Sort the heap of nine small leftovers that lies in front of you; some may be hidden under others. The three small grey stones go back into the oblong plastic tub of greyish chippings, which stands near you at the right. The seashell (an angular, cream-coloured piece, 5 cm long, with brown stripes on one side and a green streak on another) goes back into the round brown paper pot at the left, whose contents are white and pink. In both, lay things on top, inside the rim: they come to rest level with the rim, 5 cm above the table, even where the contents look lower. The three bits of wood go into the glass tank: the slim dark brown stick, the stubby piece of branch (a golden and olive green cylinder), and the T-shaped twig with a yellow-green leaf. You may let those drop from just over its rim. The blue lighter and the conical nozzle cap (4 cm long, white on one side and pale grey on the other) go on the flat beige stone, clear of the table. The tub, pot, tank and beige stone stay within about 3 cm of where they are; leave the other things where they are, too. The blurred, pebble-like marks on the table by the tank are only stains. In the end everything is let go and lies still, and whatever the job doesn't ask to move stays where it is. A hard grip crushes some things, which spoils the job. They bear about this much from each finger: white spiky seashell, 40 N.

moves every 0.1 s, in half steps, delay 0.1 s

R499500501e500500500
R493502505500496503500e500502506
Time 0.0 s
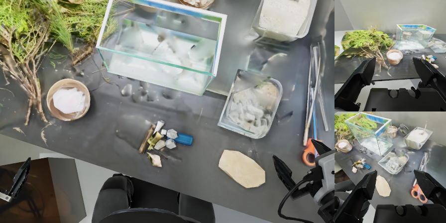C581 R567665257467558574593505537080e568660192 L429668257538526589592494462080e444676192

R488506510500492503500e502506510
R480510517500488506500e501510517
R474512522502486504500e502512521
R464514527500482506500e503514527
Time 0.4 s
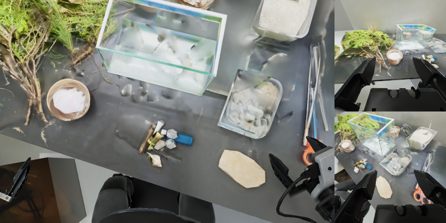C581 R564666259462557573591507541080e568661194 L429668257538526589592494462080e444676192

R456518530500478506500e503516532
R448520534500474506500e502516540
R441520535500468506500e501516544
R432520536500464506500e499516548
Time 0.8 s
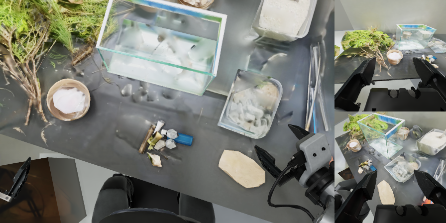C581 R557669264451555567584511553080e568664199 L429668257538526589592494462080e444676192

R425522535499462504500e498516552
R418522531499458501500e498514555
R411522527499456499500e496512558
R408522521500452494500e494508560
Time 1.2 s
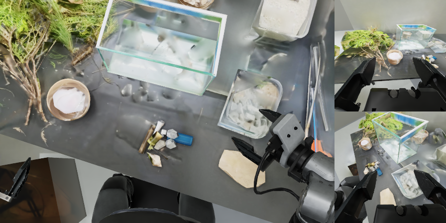C581 R544672271435553554570513571080e568666209 L429668257538526589592494462080e444676192

R406522517500450492500e493506564
R406524511499448489500e492502566
R407524504501448484500e489498566
R408526497503446481500e487494564
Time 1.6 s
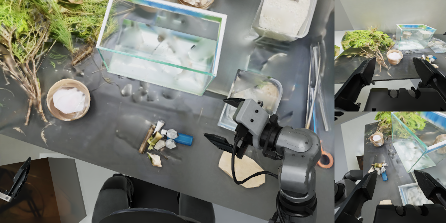C581 R528676274425556533547511588080e566667220 L429668257538526589592494462080e444676192

R413526491505444477500e487490564
R420528487506444473500e486486563
R431532483509446470500e484482562
R442536480508448467500e484480556
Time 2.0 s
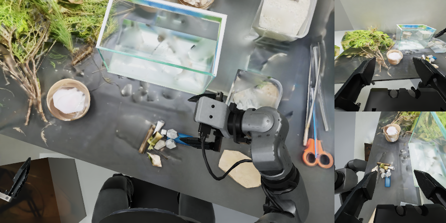C581 R513681272425566510518505598080e564666231 L429668257538526589592494462080e444676192

R454536480510448466500e483478555
R464536480512450463500e481474553
R475536483514452461500e482472549
R484534485514456461500e482472546
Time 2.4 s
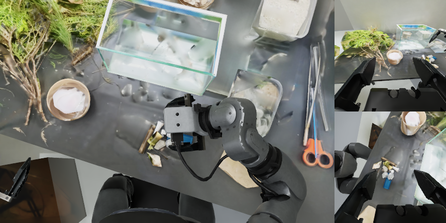C581 R505687269440580493488499599080e561662240 L429668257538526589592494462080e444676192

R495532490515458462500e484470542
R503530494514462464500e485472538
R507528498515464465500e486472533
R513524504514468467500e486472530
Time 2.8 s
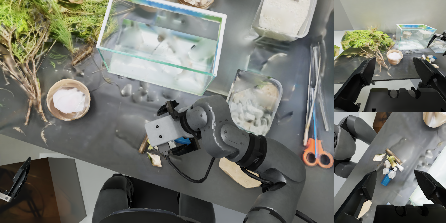C581 R505693266459590487467498594080e559658246 L429668257538526589592494462080e444676192

R514518505514470470500e487474526
R516514509514476472500e487476523
R515508511513480477500e490478520
R512504514512482481500e491480516
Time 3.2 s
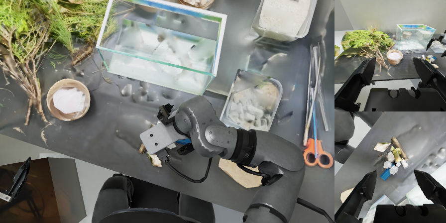C581 R508698266479597487452501587080e557654251 L429668257538526589592494462080e444676192

R508500512511486488500e494484513
R502496513510490492500e495488509
R498492511508494497500e496492507
R495488514508496500500
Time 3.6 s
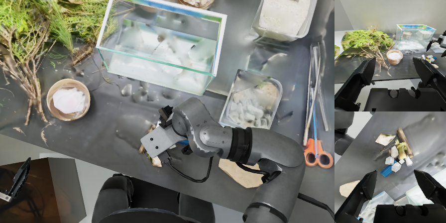C581 R510700266489599489445504584080e556652252 L429668257538526589592494462080e444676192

R494488513507498501500
R492486512506498503500
R492486512506498503500
R492490509
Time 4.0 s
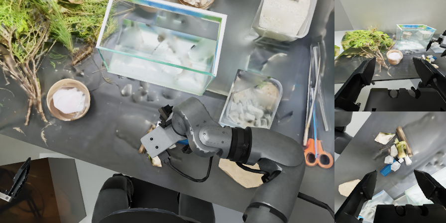C581 R510700267490599490445503583080e556652253 L429668257538526589592494462080e444676192

R495492506
R497496503
hold
hold
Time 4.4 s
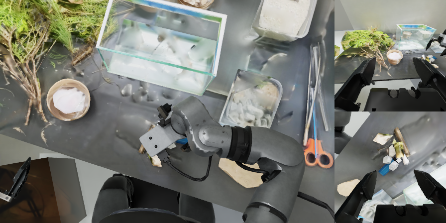C581 R510699268489599492444501583080e555651253 L429668257538526589592494462080e444676192

hold
R501504501500500500495
R503508500500500500495
R506512500500500500490
R508514497500500500490e506484503
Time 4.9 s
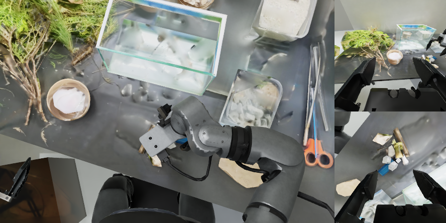C581 R509699268489599492443500582075e556651253 L429668257538526589592494462080e444676192

R510516495499502499490e507482504
R509518490494502497490
R504526487494502497490
R502530491496502499490
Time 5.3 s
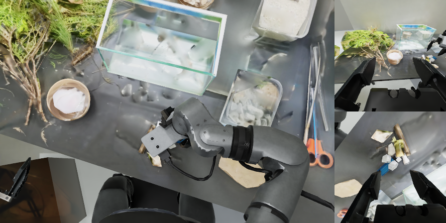C581 R510700268489599494443499582060e556649253 L429668257538526589592494462080e444676192

R500534492496502499490
R500534492497500500490e496506499
R500530494499500499490e496502502
R502526491496500499490
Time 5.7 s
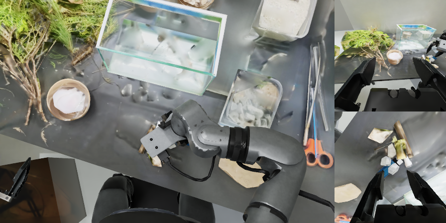C581 R510704268489599494444499583048e556651253 L429668257538526589592494462080e444676192

R503518494496502499491
R501512493496500499495
R502510491496500499490
R501508490496500499490
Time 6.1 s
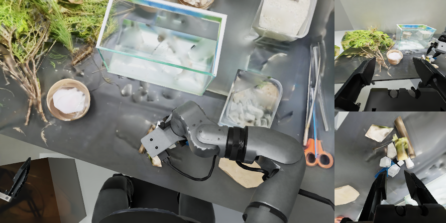C581 R510707268490599494443499582035e555651253 L429668257538526589592494462080e444676192

R501508493497502500490
R502508491496502499490
R502506491496502499490
R501506493496502499490
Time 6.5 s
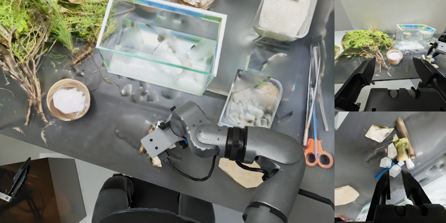C581 R510707268490599494443499582025e555651253 L429668257538526589592494462080e444676192

R501506493497502500495
R501506493497500500495
R501462493497500500495
R501420493497500500505
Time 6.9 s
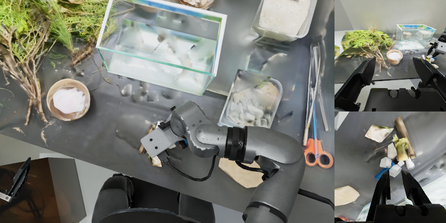C581 R510707268490599494444499583025e555651253 L429668257538526589592494462080e444676192

R531390501502500515500
R557390511507502534500
R547428508507500528500
R501458501505492518500e529474477
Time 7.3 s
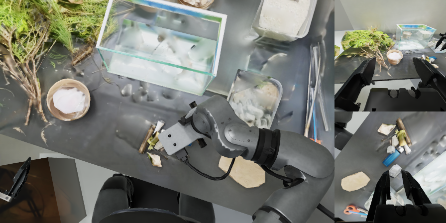C581 R519692268482598494448495585025e565643249 L429668257538526589592494462080e444676192

R483482501503494508500
R496494502
hold
hold
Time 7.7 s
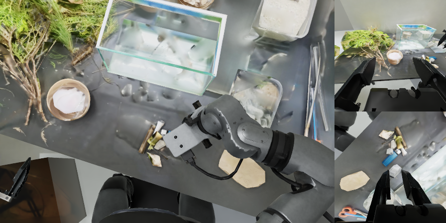C581 R517689268476597495445491583025e568640247 L429668257538526589592494462080e444676192

R503498503
hold
hold
hold
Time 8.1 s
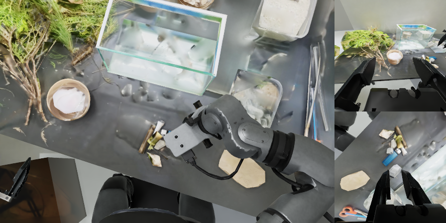C581 R518689268476597495446491583025e568640246 L429668257538526589592494462080e444676192

hold
R520504510497514497500e505494494
R572518531492552490500e518482481
R644532547486596479500e530468465
R703536544485628472500e536458452
R716528524489630471500e530460452
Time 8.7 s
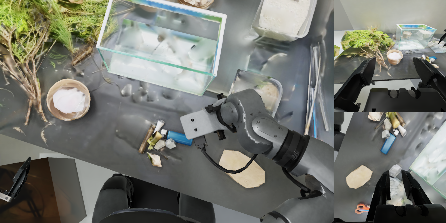C581 R533691274483598499477497597025e571636243 L429668257538526589592494462080e444676192

R670516503493598478500e521470462
R590510493495552487500e509486481
R532508491496520496500
R511506494497506497500
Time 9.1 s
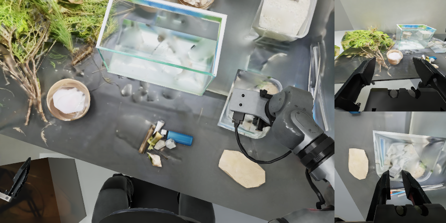C581 R558694277495600502527500596025e575631237 L429668257538526589592494462080e444676192

R507504495
R507504495
R507502498
R506502497
R504502498
hold
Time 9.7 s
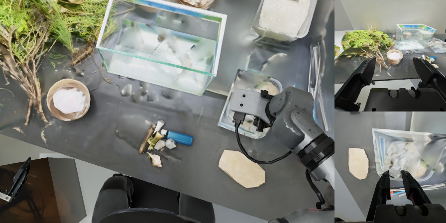C581 R558694276495600501529500596025e575631237 L429668257538526589592494462080e444676192

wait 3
R500510500
R500520500
R500522500
R497516503
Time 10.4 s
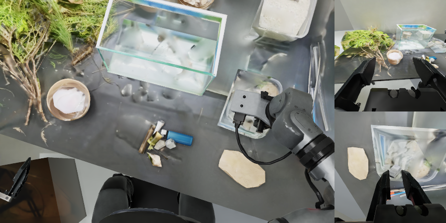C581 R559696276496600500530501595025e575632237 L429668257538526589592494462080e444676192

R497508503503500500514
R497506503503498500510
R497504500500498500505
hold
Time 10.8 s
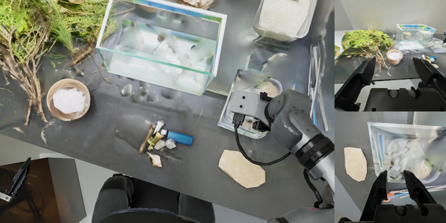C581 R559698276496600501530500595035e575633237 L429668257538526589592494462080e444676192

R496500502
hold
R497474503
R500450503
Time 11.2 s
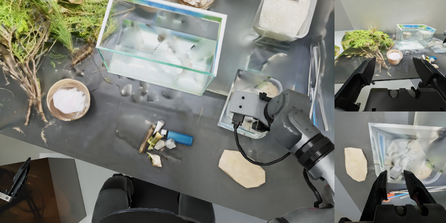C581 R559697276496600501530501595035e575632237 L429668257538526589592494462080e444676192

R470422494512508492520
R441410487523516483520
R445438483516512488513
R479474484507508493500
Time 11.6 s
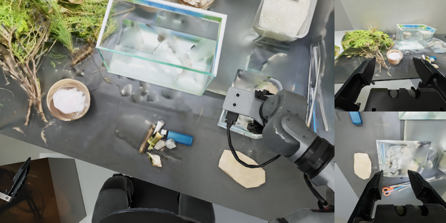C581 R553685276501600510532491594053e574628238 L429668257538526589592494462080e444676192

R501496493
hold
hold
hold
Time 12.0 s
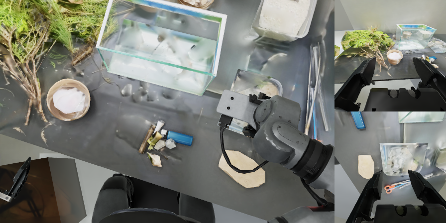C581 R552683275503599511535488593054e574628239 L429668257538526589592494462080e444676192

hold
R493506499499500501500e499504504
R472518498497496506500e494514513
R445536496496490513500e488530525
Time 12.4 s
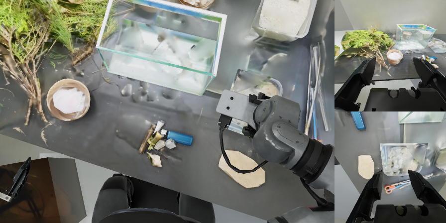C581 R551683275503599511535488593054e573629239 L429668257538526589592494462080e444676192

R417552490494486519500e480544533
R399558481494484524500e475554537
R388556471493486526500e468560535
R392550461491488524500e465562530
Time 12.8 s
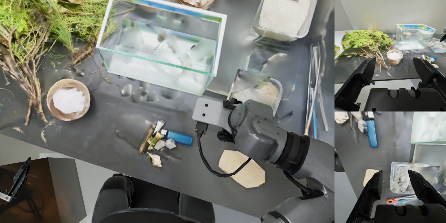C581 R536693272490599508527495596054e570636245 L429668257538526589592494462080e444676192

R400538458491488522500e464556524
R422526461492490517500e470546516
R449514473495494512500e481530509
R475506486497498506500e492514503
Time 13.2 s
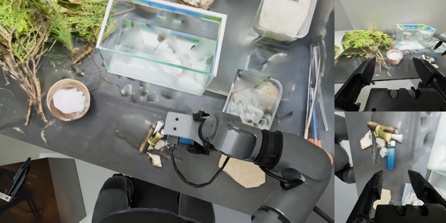C581 R520699266478598502521502598054e564645249 L429668257538526589592494462080e444676192

R491502492
R497502494
R497502494
R497500494
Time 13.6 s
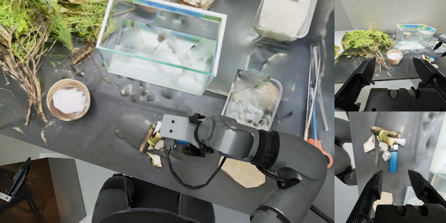C581 R518700265476597502520503598054e563647249 L429668257538526589592494462080e444676192

R497500494
R498500496
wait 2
R497510500500502500494
R496520499500504500494
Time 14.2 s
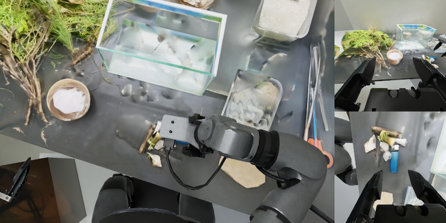C581 R518700264476597501520504598054e563647249 L429668257538526589592494462080e444676192

R496526502500508500489
R497528503500508500489
R497528506503506500490e497498503
R496528507503502500494e497494506
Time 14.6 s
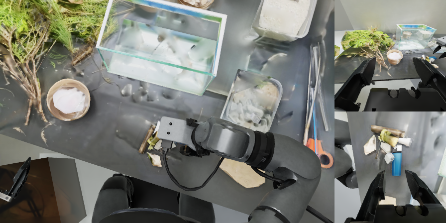C581 R516703263475597500523506597042e562650248 L429668257538526589592494462080e444676192

R494528500
R493530502
R495524506
R499522507
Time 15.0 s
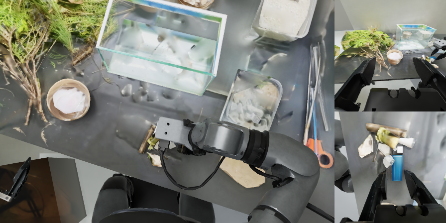C581 R515708264475597501524506597037e562650249 L429668257538526589592494462080e444676192

R499514504
R499510501
R500504503501500499494
R502504504501500499494e499492504
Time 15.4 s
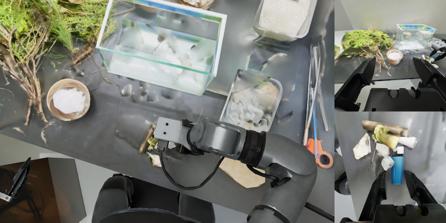C581 R515711264475597501524505597035e561651249 L429668257538526589592494462080e444676192

R502502504501500499489e500490506
R503502503501500499489
R501500499500502500489
R501500499500500500489
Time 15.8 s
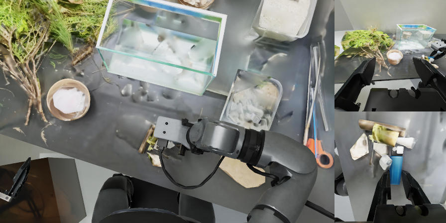C581 R515711265476597502524504597023e561651249 L429668257538526589592494462080e444676192

R501500499500500500489
R501500499500500500494
R501500499500500500494
R501458499500500500494
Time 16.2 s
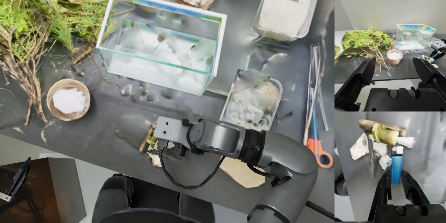C581 R515711265476597502524504597022e561651249 L429668257538526589592494462080e444676192

R500414500500500500504
R527388492503492514500
R554388479506486529500
R545430484508488524500
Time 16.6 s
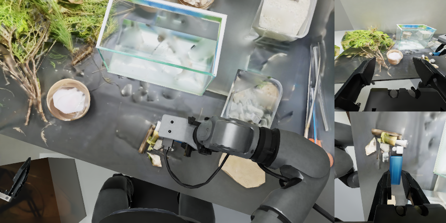C581 R520698263473596501524505597022e565644248 L429668257538526589592494462080e444676192

R495464493508484518500
R476490500505490510500
R496496507
R499498507
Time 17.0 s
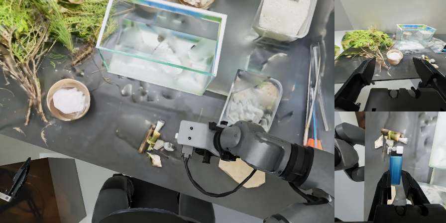C581 R522692261464593501518506598022e573636240 L429668257538526589592494462080e444676192

R499498507
R500498506
R500498506
hold
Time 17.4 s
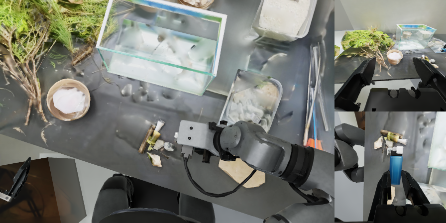C581 R522692261464593502518504598022e573636240 L429668257538526589592494462080e444676192

hold
hold
R503502503e501500499
R506504508501500501500e503498494
R511506515506498503500e507494490
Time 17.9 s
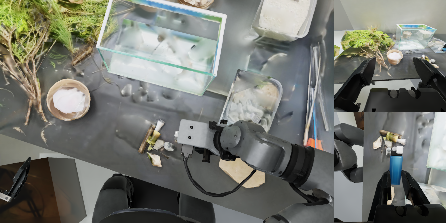C581 R522692262464593503518503598022e573635240 L429668257538526589592494462080e444676192

R518510522509496502500e509490484
R525512523511492502500e510486480
R535516518510488501500e513484474
R543518509510480498500e513482471
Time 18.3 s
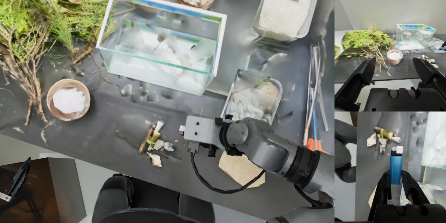C581 R526693266463592508516498599022e575634237 L429668257538526589592494462080e444676192

R551522498508474494500e511482470
R560524484505468488500e511480467
R566526469501462484500e510478468
R570526453495460482500e507478469
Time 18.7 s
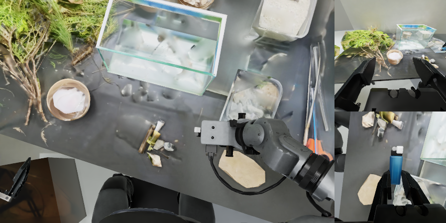C581 R536696266466594508502493600022e577630232 L429668257538526589592494462080e444676192

R572526439489460482500e506478470
R570526432484462482500e506482473
R563520433482466484500e503484479
R550516442484474485500e502488483
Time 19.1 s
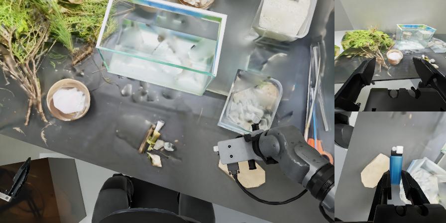C581 R548700257475597497479498598022e578627227 L429668257538526589592494462080e444676192

R533510457487484491500e501492490
R517506475493492496500e500496494
R508504485
R504502493
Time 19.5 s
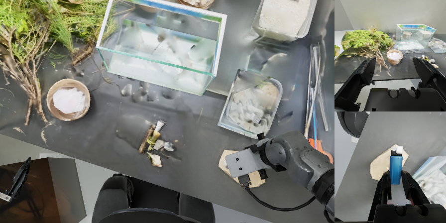C581 R553702252481598489469504595022e578625225 L429668257538526589592494462080e444676192

R503502494
R503502494
R503502494
R501500496
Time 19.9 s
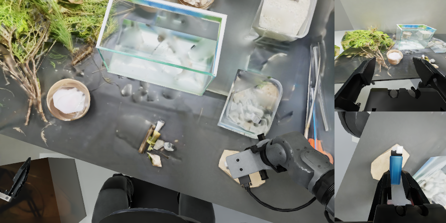C581 R553702251481598489469505595022e578625225 L429668257538526589592494462080e444676192

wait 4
R500506500
R498514496
R496520496
R495524493
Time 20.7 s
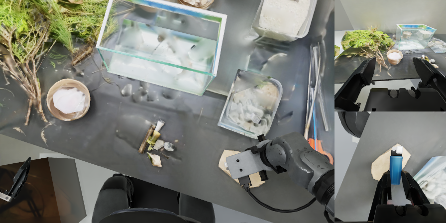C581 R553703251481597489470505595022e578626225 L429668257538526589592494462080e444676192

R497520494
R498518496
R500512497499500499514
R499508499499500499510
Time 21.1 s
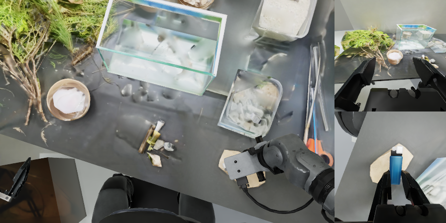C581 R553706250481598489470505595024e578627226 L429668257538526589592494462080e444676192

R500504497500500500506
R497504497
R497502497
R498502496
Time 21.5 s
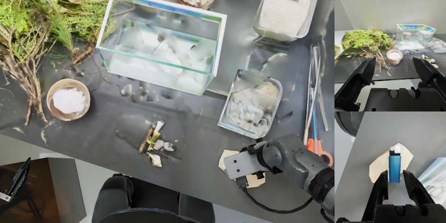C581 R553706250481598489470505595032e578627226 L429668257538526589592494462080e444676192

R498478496
R497454497
R523424486499498501523
R544412472499500504523
